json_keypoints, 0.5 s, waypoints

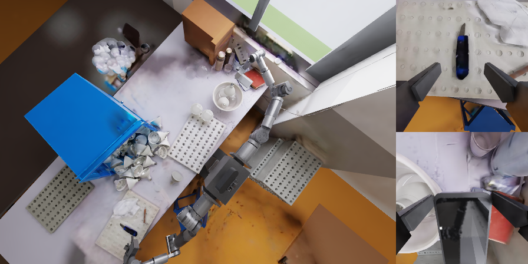R 454 -802 183, 12 -1 -99, 1 -100 1, 79. L 218 946 143, 51 12 -85, 22 -98 -1, 58. Camera 288 -30 1511, 7 -8 -99, -76 -65 0
{"right": {"points": [438.6, -800.8, 302.2, 453.2, -752.3, 182.7, 453.8, -850.8, 183.5]}, "left": {"points": [155.8, 931.2, 244.7, 226.0, 907.5, 142.5, 209.1, 983.9, 143.1]}}

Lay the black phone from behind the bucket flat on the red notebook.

{"right": {"points": [367.6, -914.4, 282.3, 383.9, -888.0, 162.9, 378.4, -945.4, 163.3]}, "left": {"points": [155.5, 932.0, 242.4, 225.1, 907.5, 139.9, 207.9, 984.0, 140.0]}}
